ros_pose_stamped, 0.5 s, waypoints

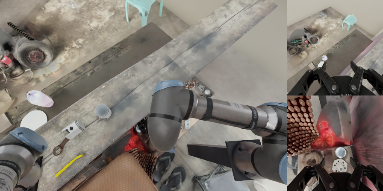R 194 -40 -420, -15 31 -94, 90 44 1, 87. L 375 545 408, 45 -3 -89, -3 -100 2, 87. Camera 110 -5 646, 32 -5 -95, -6 -100 3
right_pose: {position: {x: 0.1943, y: -0.0401, z: -0.4195}, orientation: {x: -0.520, y: -0.836, z: -0.096, w: 0.147}}
right_gripper: {position: 0.0873}
left_pose: {position: {x: 0.3755, y: 0.5447, z: 0.4082}, orientation: {x: 0.972, y: -0.013, z: 0.233, w: 0.014}}
left_gripper: {position: 0.0875}

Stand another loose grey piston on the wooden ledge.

right_pose: {position: {x: 0.2029, y: -0.0121, z: -0.5076}, orientation: {x: -0.524, y: -0.834, z: -0.091, w: 0.145}}
right_gripper: {position: 0.0875}
left_pose: {position: {x: 0.3755, y: 0.5447, z: 0.4083}, orientation: {x: 0.972, y: -0.013, z: 0.233, w: 0.014}}
